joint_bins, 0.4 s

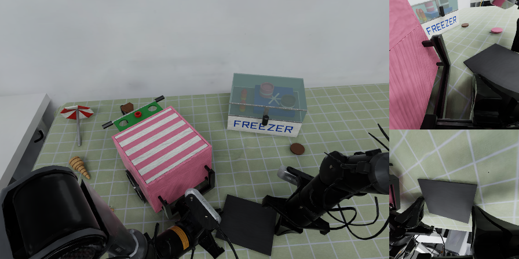R joints 17 101 -40 33 36 6, 223 -158 15, -7 35 -93, -33 -89 -31, 0. L joints -54 121 -31 -8 -57 9, 262 -20 11, 58 -63 -52, -78 -60 -14, 0. Camera 17 9 606, 66 3 -75, 0 -100 -5

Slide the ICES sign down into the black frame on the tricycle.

117 110 129 146 144 106 0 128 128 128 128 128 128 0
